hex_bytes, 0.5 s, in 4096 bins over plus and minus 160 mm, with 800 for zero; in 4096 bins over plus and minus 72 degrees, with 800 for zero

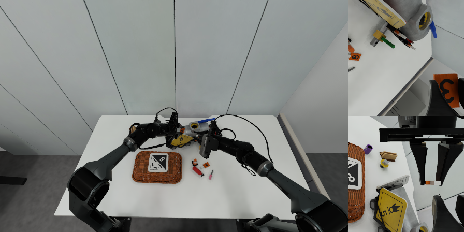R 89 622 395, -74 36 57, 21 -68 70, 19. L 22 657 449, 62 65 44, 21 -68 70, 24. Camera 955, -1 77 63, 100 2 0

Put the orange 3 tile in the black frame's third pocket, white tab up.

7FB804A0780B80B7F9D23800800800800800800FFF
